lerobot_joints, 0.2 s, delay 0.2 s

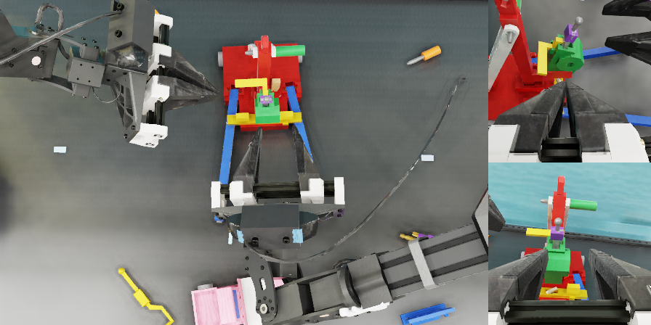R joints 24 34 9 -78 102 128, 67 -35 141, 100 3 -1, 3 -99 12, 38. L joints 28 -1 48 59 -29 -44, 119 48 144, 0 -88 -47, -100 -3 5, 0. Camera -149 -10 780, 27 2 -96, 3 -100 -1
{"right_j1.pos": 23.7, "right_j2.pos": 34.5, "right_j3.pos": 9.3, "right_j4.pos": -78.0, "right_j5.pos": 102.4, "right_j6.pos": 128.1, "right_grip.pos": 67, "left_j1.pos": 27.8, "left_j2.pos": -1.0, "left_j3.pos": 48.1, "left_j4.pos": 58.9, "left_j5.pos": -29.1, "left_j6.pos": -43.9, "left_grip.pos": 0}

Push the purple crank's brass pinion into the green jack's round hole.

{"right_j1.pos": 25.2, "right_j2.pos": 29.5, "right_j3.pos": 8.9, "right_j4.pos": -69.1, "right_j5.pos": 99.5, "right_j6.pos": 117.0, "right_grip.pos": 67, "left_j1.pos": 27.6, "left_j2.pos": -0.9, "left_j3.pos": 61.5, "left_j4.pos": 39.6, "left_j5.pos": -47.1, "left_j6.pos": -26.2, "left_grip.pos": 0}
